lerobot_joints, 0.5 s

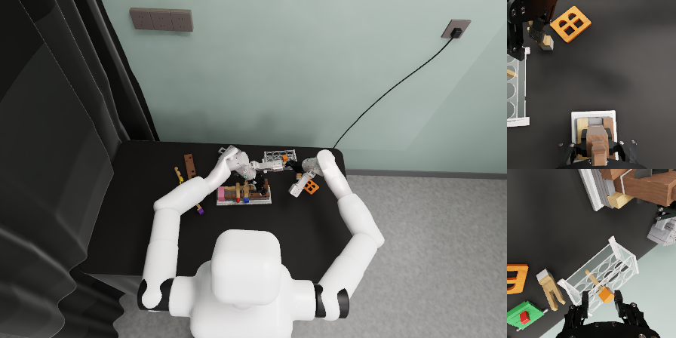R joints 70 38 -67 -62 -40 -44 43, 622 -194 133, 42 40 -81, 23 82 52, 35. L joints -78 7 89 -49 -34 33 -53, 533 -73 96, 4 -50 -86, -100 -9 0, 23. Camera -137 -11 1309, 53 0 -85, 3 -100 3
{"right_j1.pos": 69.5, "right_j2.pos": 38.1, "right_j3.pos": -66.7, "right_j4.pos": -61.6, "right_j5.pos": -40.1, "right_j6.pos": -43.5, "right_j7.pos": 43.4, "right_grip.pos": 50, "left_j1.pos": -77.9, "left_j2.pos": 7.0, "left_j3.pos": 89.0, "left_j4.pos": -48.9, "left_j5.pos": -34.3, "left_j6.pos": 32.6, "left_j7.pos": -53.5, "left_grip.pos": 33}

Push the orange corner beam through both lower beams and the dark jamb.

{"right_j1.pos": 76.6, "right_j2.pos": 30.0, "right_j3.pos": -74.3, "right_j4.pos": -51.8, "right_j5.pos": -64.6, "right_j6.pos": -54.2, "right_j7.pos": 27.0, "right_grip.pos": 51, "left_j1.pos": -77.9, "left_j2.pos": 7.0, "left_j3.pos": 89.0, "left_j4.pos": -48.9, "left_j5.pos": -34.3, "left_j6.pos": 32.6, "left_j7.pos": -53.5, "left_grip.pos": 27}
